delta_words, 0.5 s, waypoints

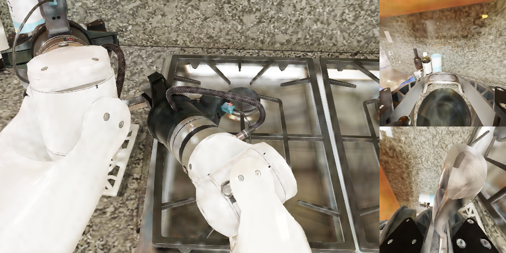R -73 529 623, -46 21 86, 28 96 -8, 15. L -191 412 619, -28 32 91, 96 0 29, 69. Camera 662, 0 69 72, 100 0 0

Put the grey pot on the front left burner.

R left 1 up 17 tipaway 1 close 15 L up 4 tipaway 0 close 41
